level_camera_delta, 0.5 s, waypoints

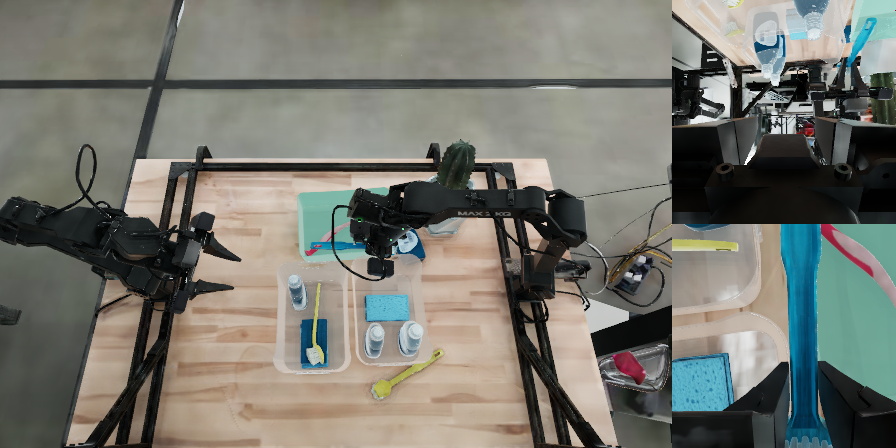R 75 896 361, -30 95 3, 7 0 100, 13. L -198 750 248, 87 47 -12, 15 -3 99, 49. Camera 1043, 0 91 42, 100 0 0

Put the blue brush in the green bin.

R478562590500540504487 L500500500500500500501
